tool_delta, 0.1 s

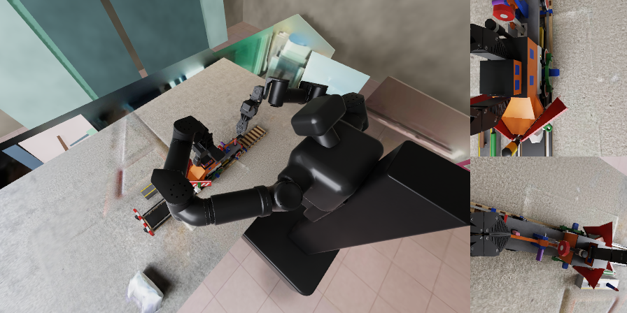R 17 819 663, -36 87 -35, -84 -14 53, 0. L -167 827 483, -11 99 13, -72 1 -70, 60. Camera 996, -1 85 52, 100 1 0

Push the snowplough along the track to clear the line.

R514503508500500500500 L499517499500500500498
